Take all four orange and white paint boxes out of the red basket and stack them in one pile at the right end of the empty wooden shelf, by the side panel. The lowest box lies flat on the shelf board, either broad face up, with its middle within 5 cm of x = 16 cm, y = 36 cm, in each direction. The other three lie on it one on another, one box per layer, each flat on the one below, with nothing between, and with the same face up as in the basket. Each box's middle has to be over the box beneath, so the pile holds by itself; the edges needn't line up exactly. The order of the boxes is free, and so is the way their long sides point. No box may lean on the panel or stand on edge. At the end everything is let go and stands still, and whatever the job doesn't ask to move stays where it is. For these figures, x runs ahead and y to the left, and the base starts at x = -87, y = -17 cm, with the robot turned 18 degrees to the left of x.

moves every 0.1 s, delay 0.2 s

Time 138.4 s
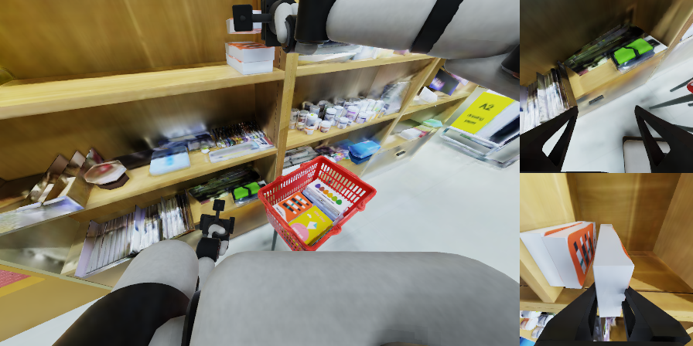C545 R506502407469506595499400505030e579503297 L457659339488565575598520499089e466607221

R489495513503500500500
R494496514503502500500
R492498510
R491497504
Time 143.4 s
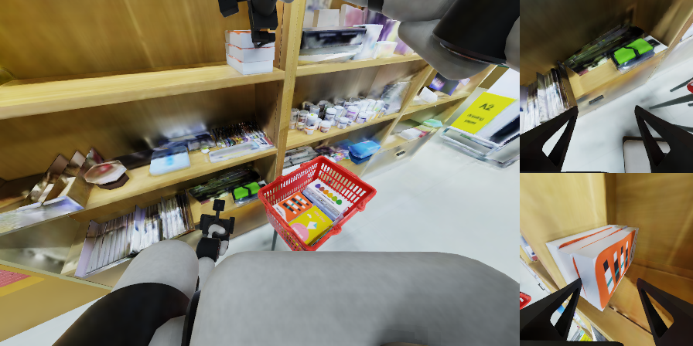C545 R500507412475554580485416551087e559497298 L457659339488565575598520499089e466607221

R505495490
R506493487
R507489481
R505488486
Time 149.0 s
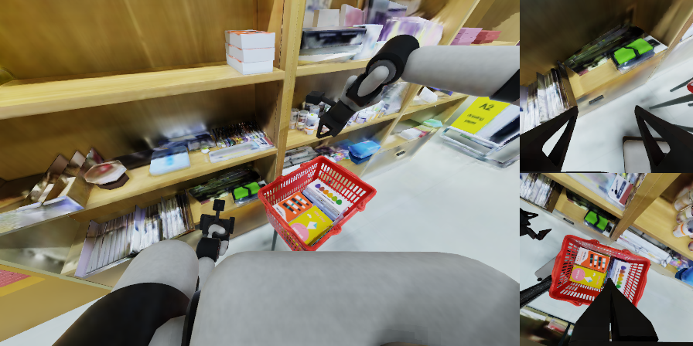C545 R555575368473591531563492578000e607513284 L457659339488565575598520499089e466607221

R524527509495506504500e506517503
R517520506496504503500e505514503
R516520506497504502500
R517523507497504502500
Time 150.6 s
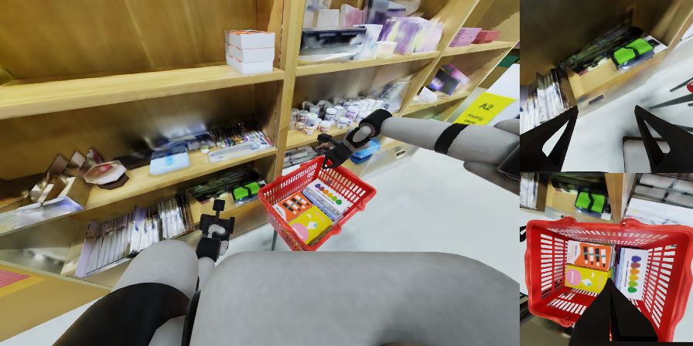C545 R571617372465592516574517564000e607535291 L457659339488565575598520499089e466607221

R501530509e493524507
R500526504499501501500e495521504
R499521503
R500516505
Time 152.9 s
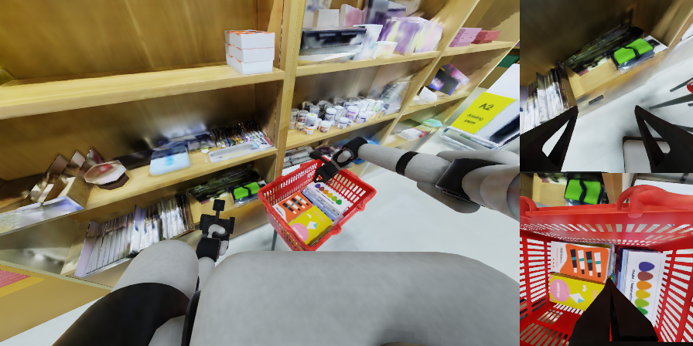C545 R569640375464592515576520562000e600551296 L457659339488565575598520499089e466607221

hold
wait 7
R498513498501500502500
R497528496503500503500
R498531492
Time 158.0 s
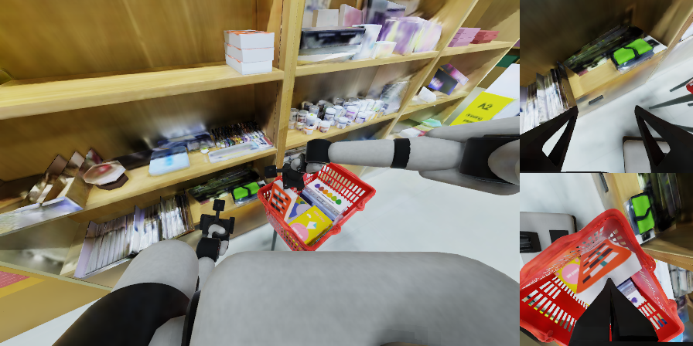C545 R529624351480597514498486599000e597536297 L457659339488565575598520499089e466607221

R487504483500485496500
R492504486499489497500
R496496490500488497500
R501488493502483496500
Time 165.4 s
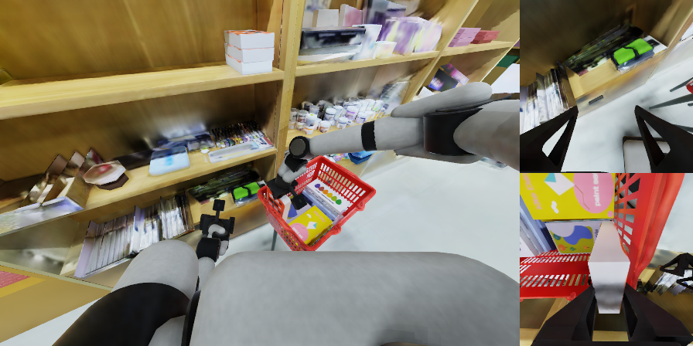C545 R522630346491599511416499445033e581527304 L457659339488565575598520499089e466607221

R505460501
R506446507501500501500
R509440513502501503500
R513442515502501503500
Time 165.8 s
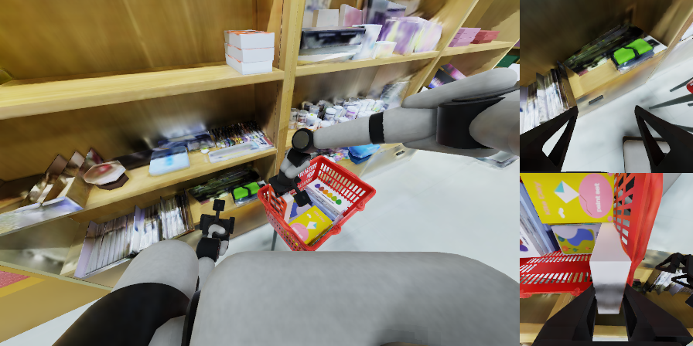C545 R524622345492599509416498445032e582522302 L457659339488565575598520499089e466607221

R516445512500502504500
R514445511500503506500
R511443507501506510500
R509442503502508512500
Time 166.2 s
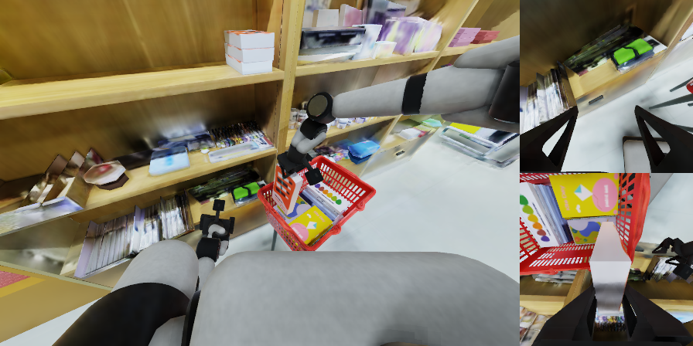C545 R530600350488599510415495448032e587510296 L457659339488565575598520499089e466607221

R508445498502509514500
R506448498502509516500
R506453498502510517500e524490472
R505457500502511516500e522493473
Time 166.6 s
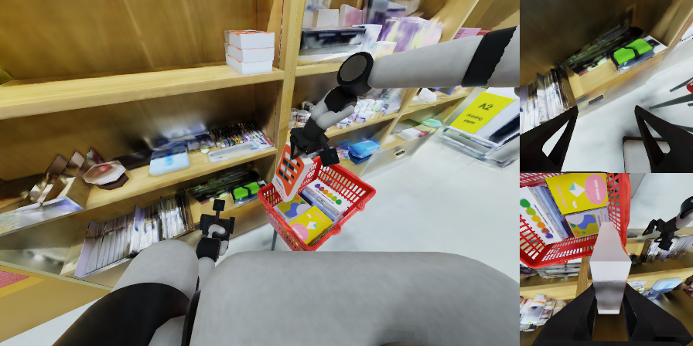C545 R534580351473595514411481458032e594502286 L457659339488565575598520499089e466607221

R504461499502511516500
R505465498502511516500
R503463498502510517500
R502463498502510517500
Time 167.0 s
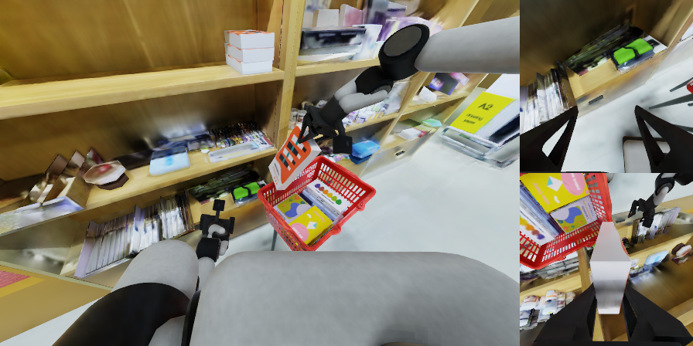C545 R537566351456587522411463472032e602499276 L457659339488565575598520499089e466607221

R501463498502511517500
R500463498502510517500
R499461499503510517500
R498460499503510517500
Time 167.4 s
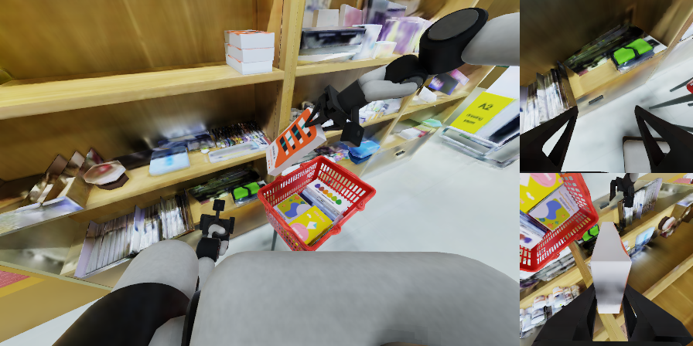C545 R539553350443576531418444485032e606497266 L457659339488565575598520499089e466607221

R497459498503510516500
R497457499503510517500
R496455500503510517500
R496454500503510517500
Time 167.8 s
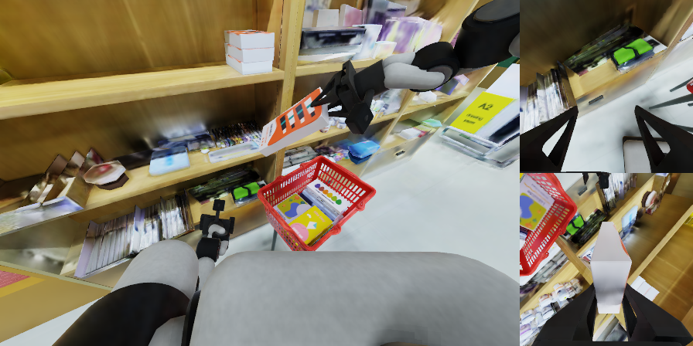C545 R539540350434561543430428495032e609496257 L457659339488565575598520499089e466607221

R494452500503510516500
R493452500503510516500
R492451500503511516500
R492450500503510516500
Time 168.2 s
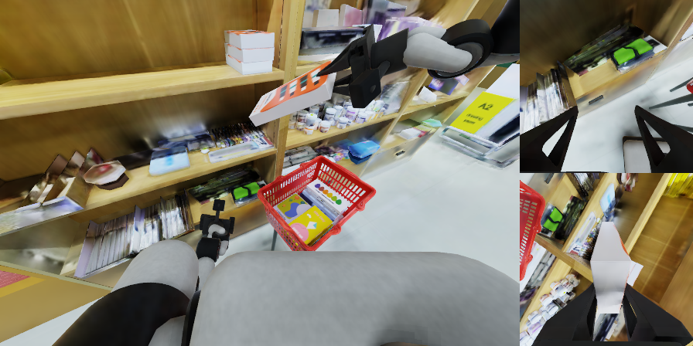C545 R538526351430547553446416502032e610495250 L457659339488565575598520499089e466607221

R491448500503510516500e502499489
R490447500504510516500e502498491
R490450500503510516500
R490453501503510516500
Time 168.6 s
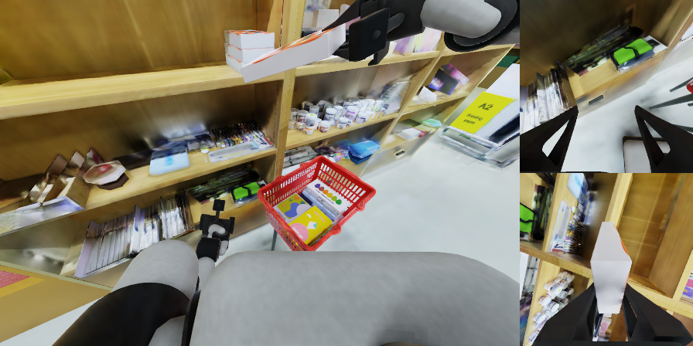C545 R535506352431528567469405508032e610494244 L457659339488565575598520499089e466607221

R488453500504508514500
R486458497505505511500
R490477496503502506500
R494488496503500502500
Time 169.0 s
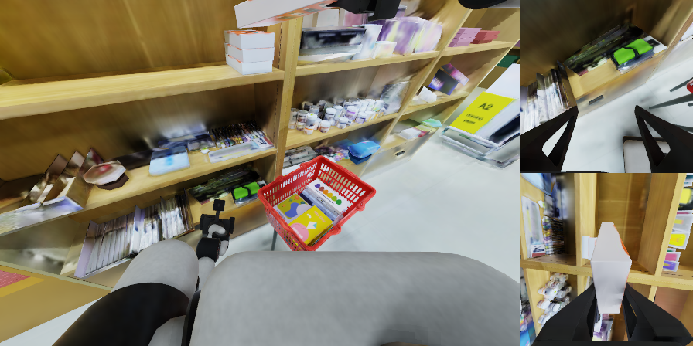C545 R533490354438514577490401510032e609493243 L457659339488565575598520499089e466607221

R497492497
R497492497
R497492497
R497492497
R497492497
R497492497
R498493498
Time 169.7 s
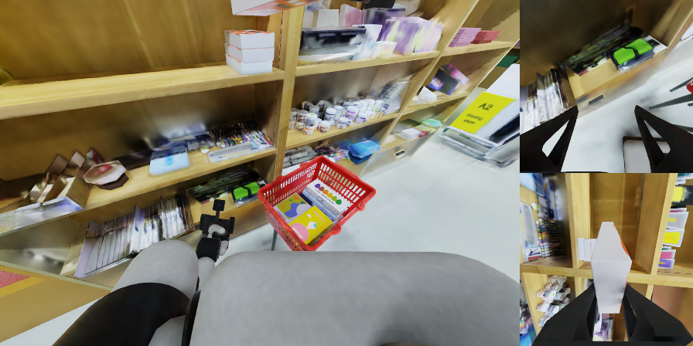C545 R531488354438512578493401510032e608492243 L457659339488565575598520499089e466607221

R499494498
R499496499
R499497499
R499497499
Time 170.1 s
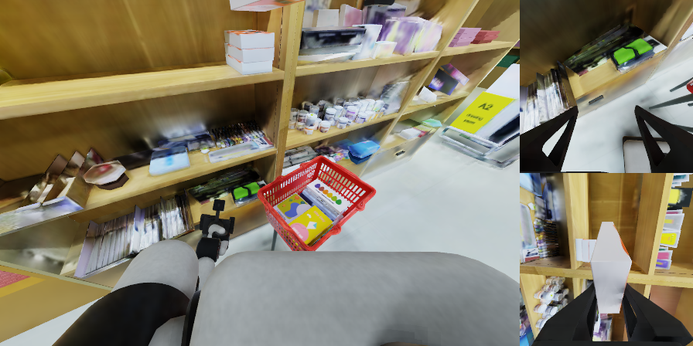C545 R531487354438511578493401508032e608492244 L457659339488565575598520499089e466607221

R500497499
R500497499
R500497500
R500497500
R500497499
R499497499
R500497500
R500497500
R500497499
R499497499
R500497500
R500497499
R494498511501502501500
R488498524502505501500
R482500532502505501500
R483502534501505501500
R484502535501506501500
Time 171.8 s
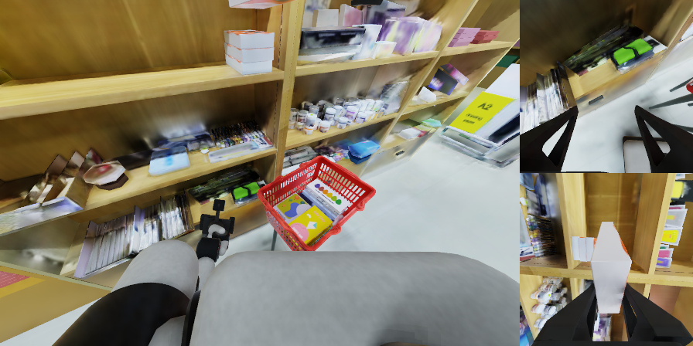C545 R528487359442509581494400507032e606491249 L457659339488565575598520499089e466607221

R483501534502506501500
R483501534502506501500
R482501534502506501500
R482501534502506501500
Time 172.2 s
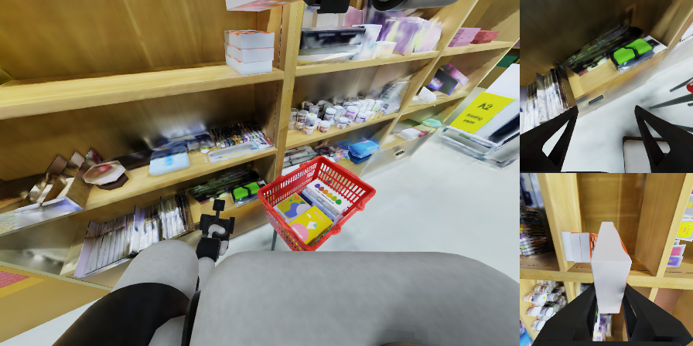C545 R522488373449507586496400506032e601490264 L457659339488565575598520499089e466607221

R482501533502506501500
R482501533501506501500
R482501533501505501500e477510534
R481502533502505500500e476512533
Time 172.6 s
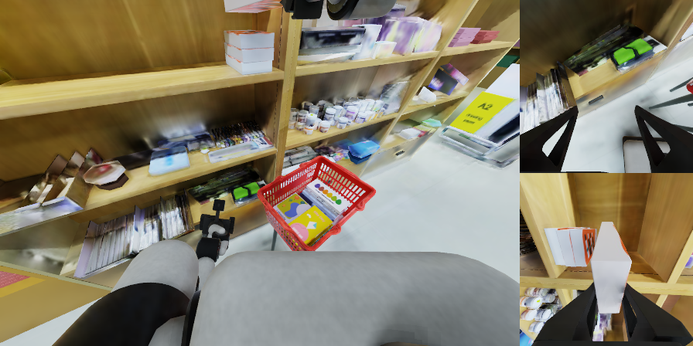C545 R516489386457506590498400505032e593491278 L457659339488565575598520499089e466607221

R482505533501505500500
R483509534499505500500
R482508533500505500500
R482505529501504500500
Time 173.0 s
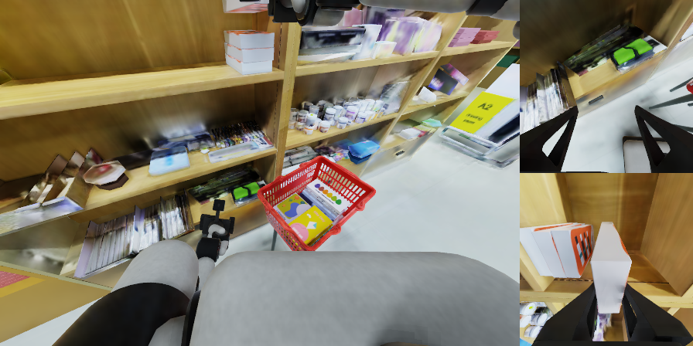C545 R509491400464504593499400504032e583495290 L457659339488565575598520499089e466607221

R487504518
R489507514500501500500
R494506515500502500500
R495507515
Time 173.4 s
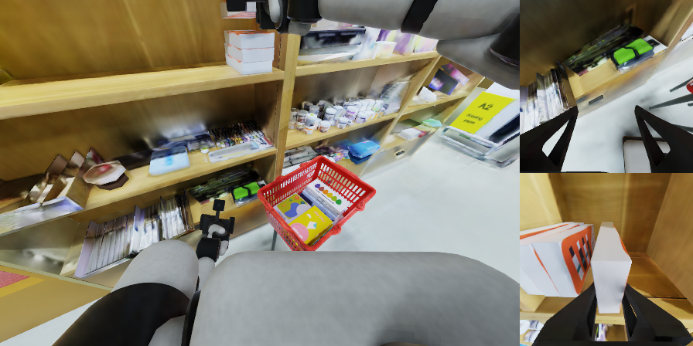C545 R503494409469504595499400504032e572499297 L457659339488565575598520499089e466607221

R494507511
R496506507500500499500
R497506504
R498506503
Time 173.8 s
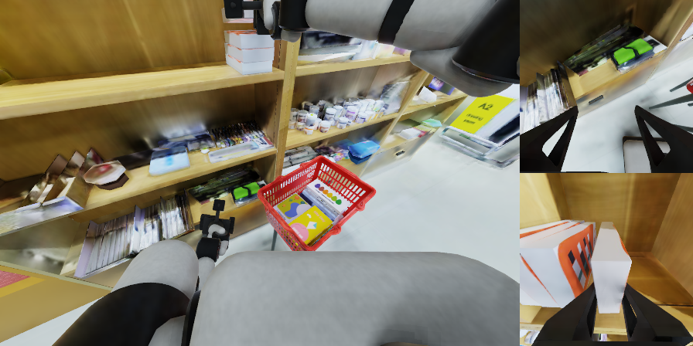C545 R502496414471504596500400504032e568502300 L457659339488565575598520499089e466607221

R499507503
R500507502
R501506502
R501504501
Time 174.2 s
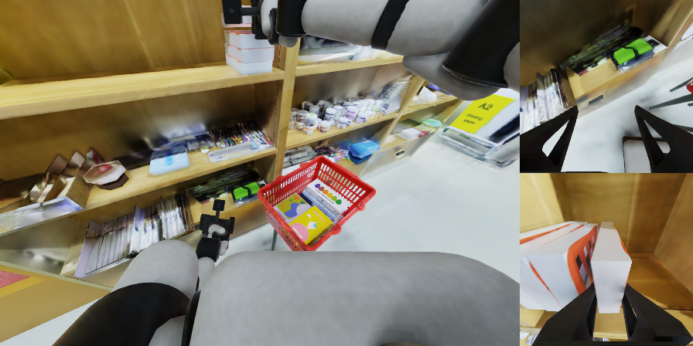C545 R501499415471505596499400505032e567503301 L457659339488565575598520499089e466607221

hold
hold
R499498500
R499498500
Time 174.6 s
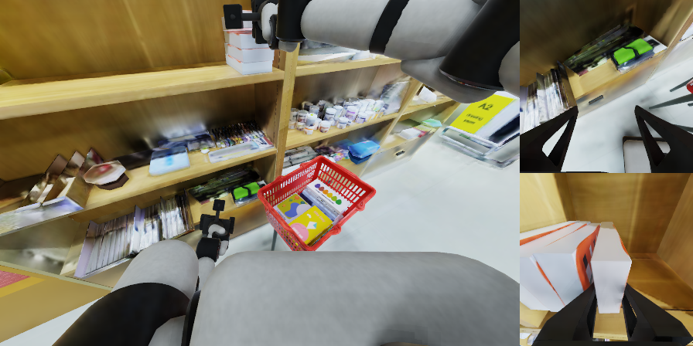C545 R501501416471505596499400505032e567504301 L457659339488565575598520499089e466607221

hold
hold
R499496501496500498514
R499493502491500497514
R498489503486500496524
